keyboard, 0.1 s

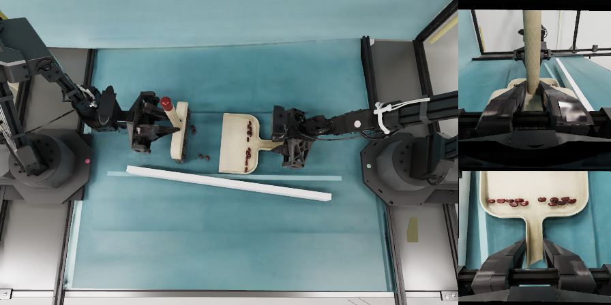R 145 777 225, -52 85 4, 7 0 100, 25. L -115 683 250, 98 -15 -10, -10 1 -99, 18. Camera 795, 3 97 25, 100 -3 0

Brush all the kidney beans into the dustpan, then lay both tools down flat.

R> x25 L> d8 s3 x18
